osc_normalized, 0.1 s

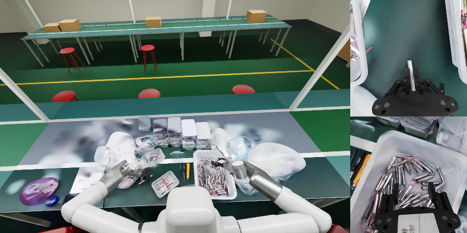R 420 -233 190, 62 23 -75, 35 -94 0, 50. L 390 260 31, 18 -40 -90, -90 -44 1, 6. Camera -68 36 1161, 69 1 -72, -2 -100 -3

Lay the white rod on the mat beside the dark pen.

[0.000, 0.000, 0.000, 0.000, 0.000, 0.000, -0.42, -0.012, -0.009, 0.111, 0.000, 0.000, 0.000, 1.00]
